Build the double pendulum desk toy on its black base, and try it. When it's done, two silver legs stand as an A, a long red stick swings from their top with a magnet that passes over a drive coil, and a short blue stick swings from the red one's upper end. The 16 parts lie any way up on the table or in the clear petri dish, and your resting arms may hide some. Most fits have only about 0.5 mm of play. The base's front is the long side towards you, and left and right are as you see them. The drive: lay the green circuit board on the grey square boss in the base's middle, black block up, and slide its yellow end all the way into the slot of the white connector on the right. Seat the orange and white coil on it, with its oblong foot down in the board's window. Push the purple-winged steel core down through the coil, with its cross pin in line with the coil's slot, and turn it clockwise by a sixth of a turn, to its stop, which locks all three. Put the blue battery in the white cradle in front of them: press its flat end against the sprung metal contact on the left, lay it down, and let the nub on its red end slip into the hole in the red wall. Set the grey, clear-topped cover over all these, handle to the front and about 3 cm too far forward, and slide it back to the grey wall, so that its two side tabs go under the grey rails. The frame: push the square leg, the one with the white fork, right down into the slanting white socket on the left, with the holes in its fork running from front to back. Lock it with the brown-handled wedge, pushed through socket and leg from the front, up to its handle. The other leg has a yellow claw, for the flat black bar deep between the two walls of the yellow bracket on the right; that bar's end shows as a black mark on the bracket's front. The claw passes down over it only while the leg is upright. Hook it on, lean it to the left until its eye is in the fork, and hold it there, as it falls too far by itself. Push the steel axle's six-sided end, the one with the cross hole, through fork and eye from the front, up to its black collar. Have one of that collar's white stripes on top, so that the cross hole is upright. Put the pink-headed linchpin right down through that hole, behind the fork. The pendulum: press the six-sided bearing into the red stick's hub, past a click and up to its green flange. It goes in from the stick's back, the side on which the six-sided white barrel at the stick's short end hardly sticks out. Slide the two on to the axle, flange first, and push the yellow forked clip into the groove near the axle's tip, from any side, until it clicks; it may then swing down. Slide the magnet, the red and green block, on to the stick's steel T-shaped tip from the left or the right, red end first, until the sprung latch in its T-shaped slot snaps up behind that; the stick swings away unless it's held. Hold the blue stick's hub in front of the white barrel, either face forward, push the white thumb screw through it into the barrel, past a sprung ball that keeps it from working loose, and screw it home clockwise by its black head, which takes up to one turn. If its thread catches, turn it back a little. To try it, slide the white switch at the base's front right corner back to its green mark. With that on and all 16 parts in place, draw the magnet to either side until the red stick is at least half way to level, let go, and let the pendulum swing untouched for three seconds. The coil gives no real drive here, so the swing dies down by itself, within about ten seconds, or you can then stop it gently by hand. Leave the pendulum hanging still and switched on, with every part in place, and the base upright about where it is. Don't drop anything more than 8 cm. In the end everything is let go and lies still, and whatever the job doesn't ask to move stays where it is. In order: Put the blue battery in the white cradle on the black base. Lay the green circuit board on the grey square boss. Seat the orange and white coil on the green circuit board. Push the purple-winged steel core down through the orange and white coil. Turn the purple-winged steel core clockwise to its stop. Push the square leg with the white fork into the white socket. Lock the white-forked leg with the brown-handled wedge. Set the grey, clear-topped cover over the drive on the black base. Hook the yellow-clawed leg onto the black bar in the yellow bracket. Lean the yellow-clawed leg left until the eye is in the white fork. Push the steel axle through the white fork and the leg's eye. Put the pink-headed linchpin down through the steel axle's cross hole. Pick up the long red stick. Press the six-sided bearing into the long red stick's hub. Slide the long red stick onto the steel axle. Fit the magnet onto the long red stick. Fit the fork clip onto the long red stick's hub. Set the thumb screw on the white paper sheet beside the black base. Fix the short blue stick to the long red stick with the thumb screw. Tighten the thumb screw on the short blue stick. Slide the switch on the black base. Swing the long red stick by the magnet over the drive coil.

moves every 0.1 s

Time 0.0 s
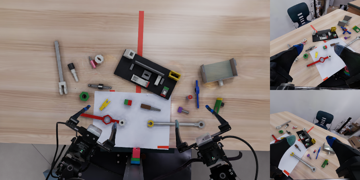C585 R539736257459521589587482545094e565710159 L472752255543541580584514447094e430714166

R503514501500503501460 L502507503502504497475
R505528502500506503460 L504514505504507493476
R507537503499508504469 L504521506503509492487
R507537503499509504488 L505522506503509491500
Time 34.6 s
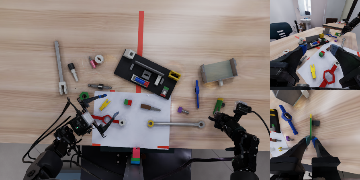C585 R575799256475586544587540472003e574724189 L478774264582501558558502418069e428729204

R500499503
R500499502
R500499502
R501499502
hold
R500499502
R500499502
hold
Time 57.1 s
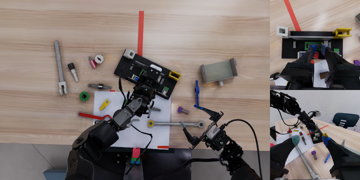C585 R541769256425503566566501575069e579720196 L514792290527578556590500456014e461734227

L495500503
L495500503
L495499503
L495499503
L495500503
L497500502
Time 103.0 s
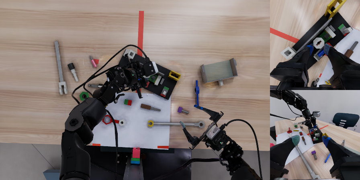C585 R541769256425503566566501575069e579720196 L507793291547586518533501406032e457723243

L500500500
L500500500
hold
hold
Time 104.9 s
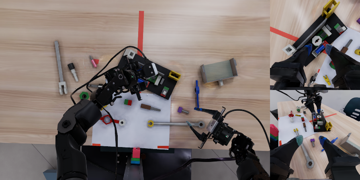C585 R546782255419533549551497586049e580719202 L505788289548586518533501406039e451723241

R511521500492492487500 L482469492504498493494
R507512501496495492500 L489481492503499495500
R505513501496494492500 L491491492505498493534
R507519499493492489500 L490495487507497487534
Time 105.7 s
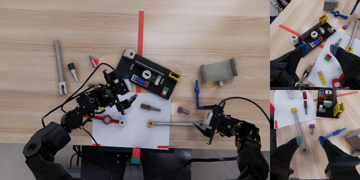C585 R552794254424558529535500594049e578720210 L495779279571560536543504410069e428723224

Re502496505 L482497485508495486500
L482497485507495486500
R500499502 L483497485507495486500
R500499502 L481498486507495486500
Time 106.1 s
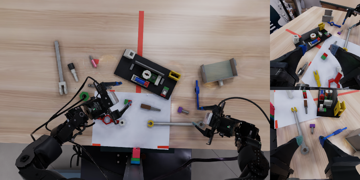C585 R552794254424559528535500594049e579719211 L490776273580537546549504413069e423723215

L480499486507495487500
L480500487507494488500
L487501492504496493500
L489501493503497494500
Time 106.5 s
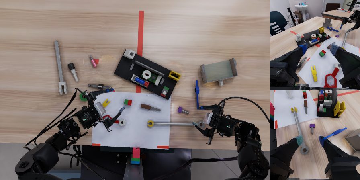C585 R552794254424559528535500594049e579719211 L483776268582520553554502416069e423724211

L491497494505497492500
L491501493504497494500
L494500494503498495500
L497500497502499497500
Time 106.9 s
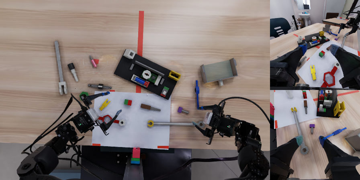C585 R552794254424559528535500594049e579719211 L480775266582510557557501418069e424725209

L497501497502499497500
L497499496503499496500
L496500494502499496500
L496500494502498495500
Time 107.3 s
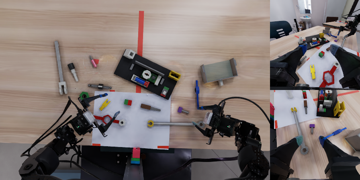C585 R552794254424559528535500594049e579719211 L479774264581502558558500419069e425726208

L498501496502499497500
L500502498
hold
hold
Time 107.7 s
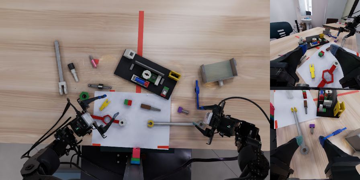C585 R552794254424559528535500594049e578719211 L478774264581501559559500419069e426727208

hold
R493505504500500500469
R487509507500500500469
R486508506500500501483
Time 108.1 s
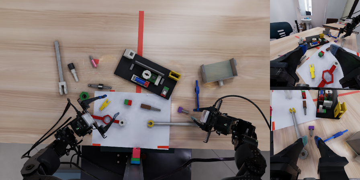C585 R549796256424558528535500594019e577721212 L478774263581501559559500419069e426727208

R490507504
R492507503
R492507503
R493505502
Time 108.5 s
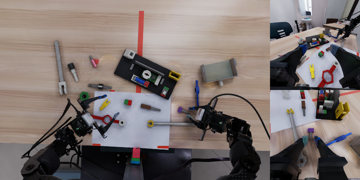C585 R546798257424558529535500594018e574723214 L478774263581501559559500419069e426727208

R495505502
R495505501
R493505501
R493505501
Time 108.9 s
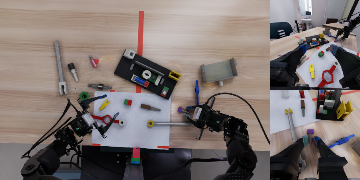C585 R544800258424558529535500594018e572724215 L478774263581500559559500419069e426727208

R495503501
R498502500500499500481
R500501500500499499481
R499501499500500500493
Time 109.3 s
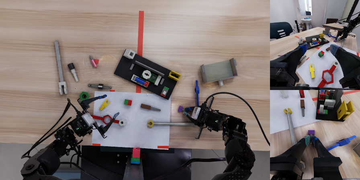C585 R543800258424558529535499594007e571725216 L478774263581500559559500419069e426727208

R499501499500500500493
R499501498500500500493
hold
hold
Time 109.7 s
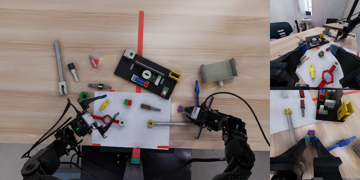C585 R543800259424558529535499594007e571725216 L478774263581500559559500419069e426727208

hold
hold
R497487501501501502493 L502492502495499499475
R495473502502501503493 L504484503490499498475
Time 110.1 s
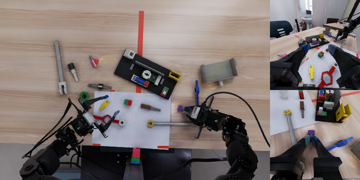C585 R543797259424558530536498593007e573723214 L479773264580503560560497420053e424725207

R485465505505502509493 L505474503487499496486
R474465508507504514493 L506470503485499495500
R469469508508505516493 L508467502484500495500
R472471508509505515493 L508467502484500495500
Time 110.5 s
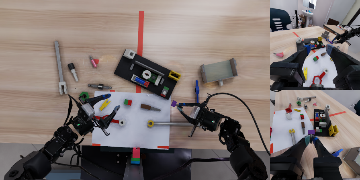C585 R534784263418540541543495590007e578720209 L481762267578511561562475426045e417717206

R474471509509505515493 L508467502484500495500
R473470509509506516493 L509468501484500495500
R472470509509506516493 L509467502485500495500
R471471508509505516493 L509467504485500496500
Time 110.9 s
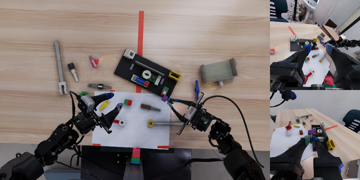C585 R524772268416516552551493585007e576722206 L484750267578521559560451437045e412710206

R472471510509505516493 L509467505486500496500
R473471510508506516493 L510468505486500496500
R474471509508506515493 L515480509491501498500
R475472508508505514493 L520490513497501499500e511523504
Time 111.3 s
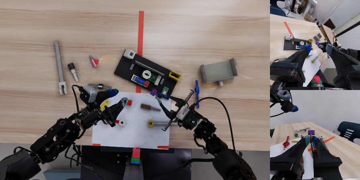C585 R513760272420492559560495580007e572727206 L489741271579527555558439446045e411707208

R484481505505503510493 L515497510e512524500
R487485504505503509493 L505499504
R487485505505504508493 L499502500
R485485505504503508493
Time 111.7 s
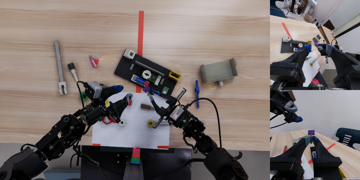C585 R507753274424478561564496577007e567730206 L492740273579526555558438447045e414712208

R490488504503503507493
R495493502502502504493 Le504508493
R496494502502501503493 Le505510491
R495493503502501504493
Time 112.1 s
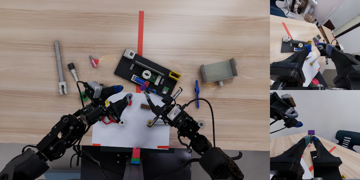C585 R504750275427471562565498576007e565731207 L492740273579527555558438447045e415714206

R494493502502501504493
R496494502502502503493
R496494503502502503493
R495494503502501504493 Le506511491
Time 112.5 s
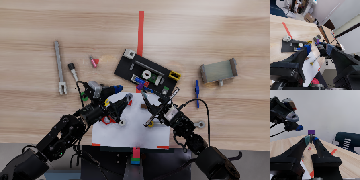C585 R502748275429467563567499574007e563732207 L492740273579527555558438447045e415714206

R496495502501501503493 Le507512490
R498497502
R500498502
hold
R500498501
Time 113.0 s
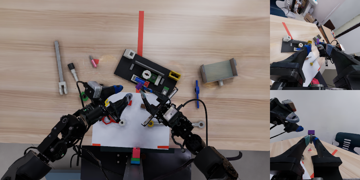C585 R501747276431465563567500574007e562733207 L492740273579527555558438447045e416717204

R500498501
hold
hold
hold
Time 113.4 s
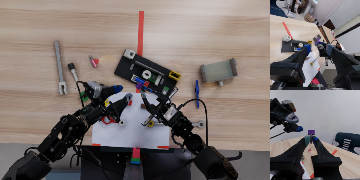C585 R501747276431465563567500574007e562733207 L492740273579527555558438447045e416717204

hold
hold
L507504503499500500472
L513506506499500500472
L512505506500500499485
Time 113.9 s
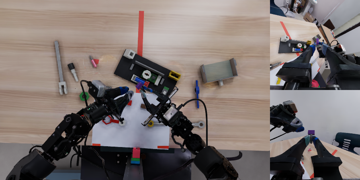C585 R501747276431465563568500574007e562733207 L495742274579527555557437447019e419721205

L509504506e514516501
L509504506e515516500
L507502507
L504503505
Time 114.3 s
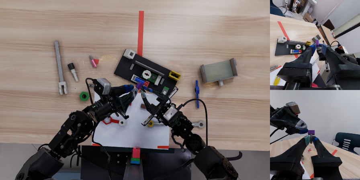C585 R501747276431465563568500574007e562733207 L498743275580526555557437447018e424726205

L504502505
L506502504
L506503504e512510500
L505502505e513511499
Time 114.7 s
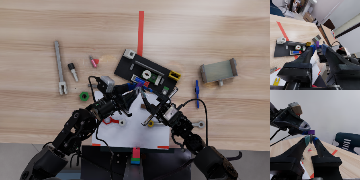C585 R501747276431465563568500574007e562733207 L501744277580527555557438447018e426728206

L502500505500499500481
L500501501499500500481
L500500500500500500491
L500500500500500500492
L500500500500500500492
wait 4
R500500500500500500514
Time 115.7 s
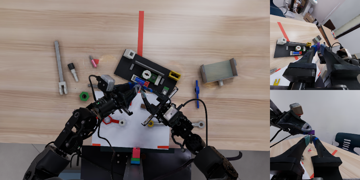C585 R501747276431465563568500574008e562733207 L501744278579527555558438447009e428729206

R500500500500500500508
hold
hold
hold
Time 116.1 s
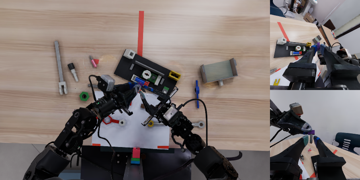C585 R501747276431465563568500574015e562733207 L501744278579527555558438447009e428729206

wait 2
R509504492
R517509484
R524518481498500497540
R526524481495499495540
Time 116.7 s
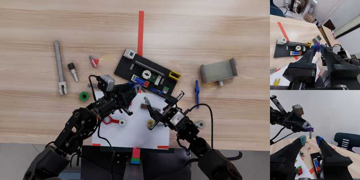C585 R508750272431465563568499574038e565731205 L501744278579527555558438447009e428729206

R525522484495499495540
R524523486493500494521 L502506503502499503492e509506497
R525526488491500492509 L503512505503497506492e512508498
R527528489490499491500 L504514505503496505492
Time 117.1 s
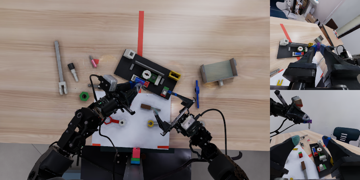C585 R518758267428477565567499574069e570729202 L501746279576529558562443446009e431731206

R517518493494499495500 L502509503502498503492
R517518492494500495500 L505512504502498504492
R521523490492499493500 L505517508506496508492
R528528489491499491500 L507520508506495509492
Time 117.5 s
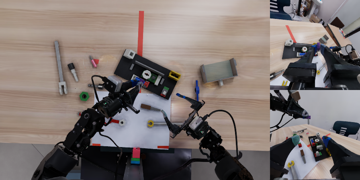C585 R525765266426487566567500574069e572727202 L502752281572532562569451446009e433733206

R528528489491500491500 L508523511507494511492
R527527489491500491500 L510526513509493513492
R517516493494499494500 L510529513509492514492
R506507496497499497500 L510530513509493514492
